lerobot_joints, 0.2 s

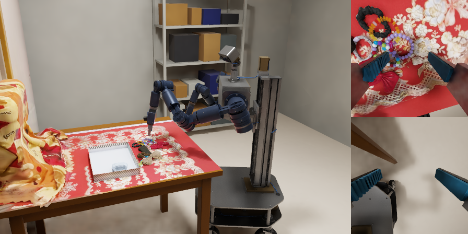R joints 115 -65 59 131 29 -120 -132, 390 -434 -82, 33 -1 -95, -3 -100 0, 92. L joints -157 -106 142 -65 -37 111 -59, 594 152 62, 17 0 -99, 0 -100 1, 69. Torso joints 403. Base. Head 28 41. Camera 310 2015 846, 6 -94 -34, -100 -7 0
{"right_j1.pos": 115.4, "right_j2.pos": -64.9, "right_j3.pos": 59.1, "right_j4.pos": 131.2, "right_j5.pos": 28.5, "right_j6.pos": -120.3, "right_j7.pos": -131.8, "right_grip.pos": 100, "left_j1.pos": -156.6, "left_j2.pos": -105.7, "left_j3.pos": 141.5, "left_j4.pos": -65.3, "left_j5.pos": -37.4, "left_j6.pos": 110.9, "left_j7.pos": -59.1, "left_grip.pos": 75, "t1.pos": 403.4, "forward.pos": 0.0, "left.pos": 0.0, "turn_left.pos": 0.0, "pan.pos": 28.1, "tilt.pos": 40.9}

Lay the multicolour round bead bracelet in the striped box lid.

{"right_j1.pos": 115.4, "right_j2.pos": -64.9, "right_j3.pos": 59.1, "right_j4.pos": 131.2, "right_j5.pos": 28.5, "right_j6.pos": -120.3, "right_j7.pos": -131.8, "right_grip.pos": 100, "left_j1.pos": -155.0, "left_j2.pos": -105.4, "left_j3.pos": 138.2, "left_j4.pos": -67.9, "left_j5.pos": -34.9, "left_j6.pos": 115.5, "left_j7.pos": -67.3, "left_grip.pos": 74, "t1.pos": 403.4, "forward.pos": 0.0, "left.pos": 0.0, "turn_left.pos": 0.0, "pan.pos": 28.0, "tilt.pos": 40.8}
